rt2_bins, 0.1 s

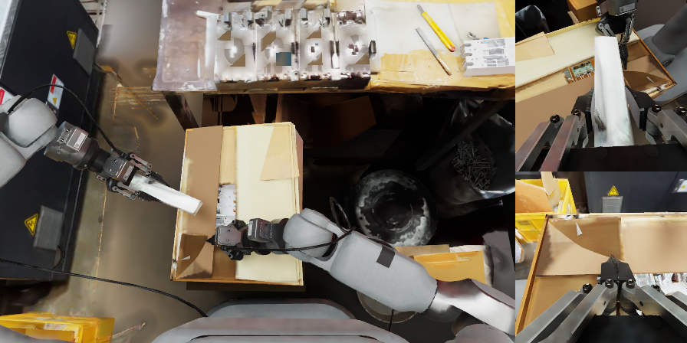R 240 172 -98, 5 76 -65, 100 -7 0, 0. L 334 264 25, -27 -65 -71, -93 36 2, 34. Camera 134 4 846, 29 5 -96, 1 -100 -5

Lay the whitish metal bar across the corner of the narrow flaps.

0 128 128 128 128 128 128 255 116 126 122 129 129 119 255
